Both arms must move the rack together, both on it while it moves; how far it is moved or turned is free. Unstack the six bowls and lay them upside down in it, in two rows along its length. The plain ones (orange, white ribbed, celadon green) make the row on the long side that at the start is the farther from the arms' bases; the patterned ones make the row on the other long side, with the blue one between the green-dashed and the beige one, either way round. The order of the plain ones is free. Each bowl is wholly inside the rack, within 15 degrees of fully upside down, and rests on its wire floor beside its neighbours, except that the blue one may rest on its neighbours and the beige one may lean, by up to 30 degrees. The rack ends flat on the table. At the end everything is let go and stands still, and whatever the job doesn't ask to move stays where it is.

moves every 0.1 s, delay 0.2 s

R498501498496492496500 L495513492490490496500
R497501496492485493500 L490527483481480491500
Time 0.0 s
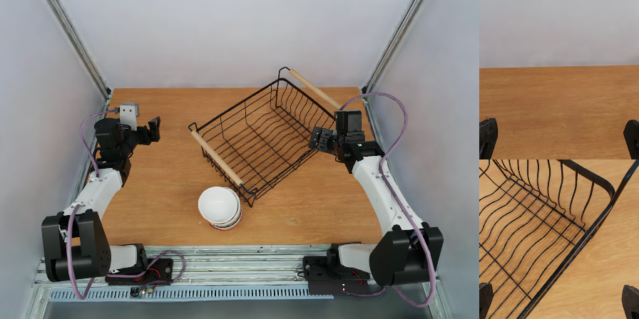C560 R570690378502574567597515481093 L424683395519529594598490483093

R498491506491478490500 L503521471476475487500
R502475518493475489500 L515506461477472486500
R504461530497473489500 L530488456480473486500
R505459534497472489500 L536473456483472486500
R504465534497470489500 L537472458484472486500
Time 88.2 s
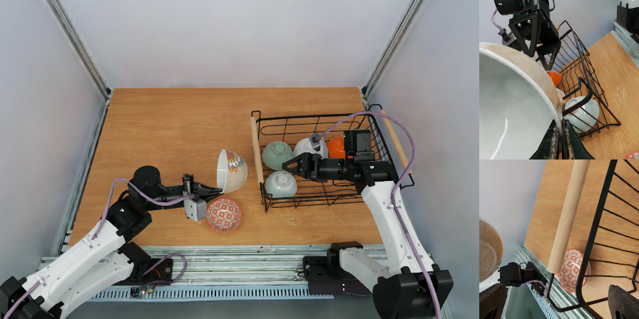C560 R533672343413540529548582531073 L491670326598508517507568427003

R485452486512483522500 L516456499506510469498
R487468487508485516500 L521470499501510475498
R489479489505487511500 L525484500497511480498
R492485490504490508500 L521487501497509485498
R494489492504492506500 L516485502498507488498
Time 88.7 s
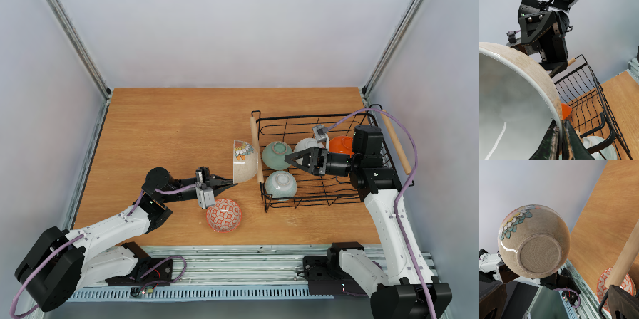C560 R529659342404517522525586544073 L502671331599489508513558420003

R496491493503494504500 L506473499503504488498
R497491493503494504500 L502465497507502488498
R498491493503494503500 L500463497509501489498
R498491493503495503500 L500466497509501490498
R499492494503495503500 L499468498509501491498
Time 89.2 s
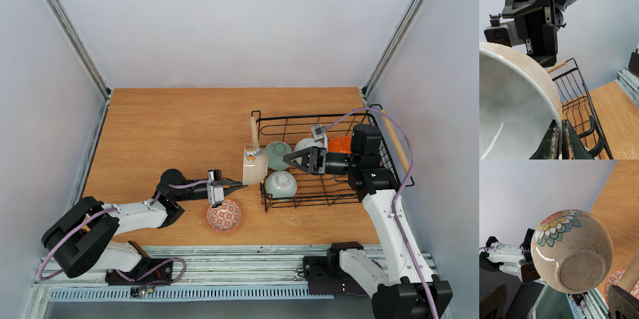C560 R528658341403514519522587545073 L506676332599487505511550414003

R499494496503497502500 L499468498509501491498
R500495498502498501500 L499470499508501491498
R500497500 L499476499506500493498
L498486499504500496498
L499495499
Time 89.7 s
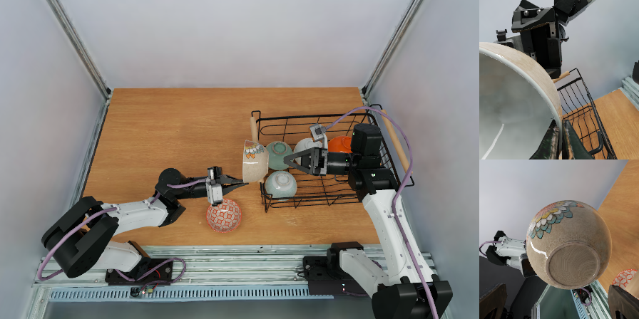C560 R528657339402511515517586547073 L506669332598480502513555417003

hold
hold
L500502501
L500502501
L500502501
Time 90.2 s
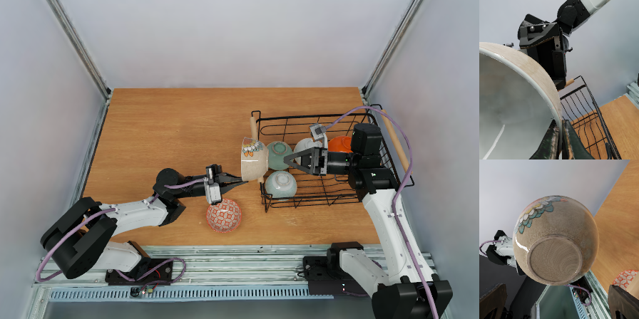C560 R528656339402511515517586549073 L506667331598478501514556418003

L501502501
R500502501 L501503501
L501503501
L501503501
L500502501
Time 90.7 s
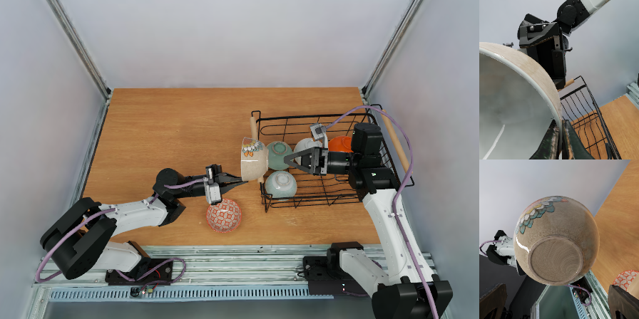C560 R528656339402511515517586548073 L506667331598478501514556418003

hold
hold
hold
hold
hold
